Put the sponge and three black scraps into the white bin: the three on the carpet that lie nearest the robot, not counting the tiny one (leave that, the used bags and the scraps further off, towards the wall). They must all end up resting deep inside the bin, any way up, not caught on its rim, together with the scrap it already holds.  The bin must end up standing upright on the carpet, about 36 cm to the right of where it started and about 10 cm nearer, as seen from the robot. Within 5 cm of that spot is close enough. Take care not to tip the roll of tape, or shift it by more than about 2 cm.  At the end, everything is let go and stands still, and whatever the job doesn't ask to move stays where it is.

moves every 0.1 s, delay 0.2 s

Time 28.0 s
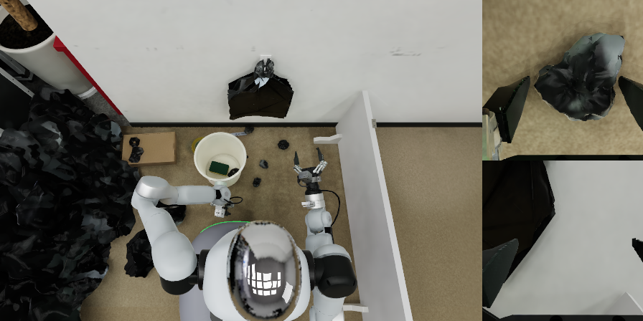C571 R565772357488482598579439498100e570775195 L471891314500600498401500512079e411748301

L500500500500500500488
L500500500500500500488
L500500500500500500488
L500500500500500500488
L500500500500500500488
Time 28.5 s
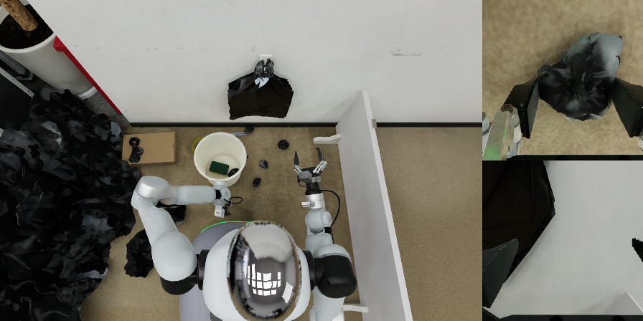C571 R565772357488482598579439498100e570775195 L471891314500600498401500512061e411748301

L500500500500500500494
L500500500500500500494
L500482500500500500494
L500463500500500500504
L503447503501499499500
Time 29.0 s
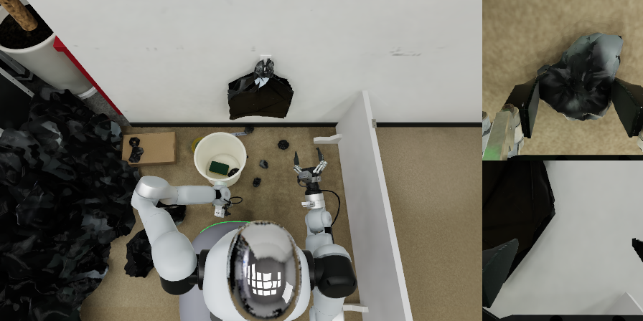C571 R565772357488482598579439498100e570775195 L470889313499600497401500512061e409746301

L506441505e475475495
L507439505501498499500e475476493
L508438504500497498500
L508438505500496498500
L506438506501496498500
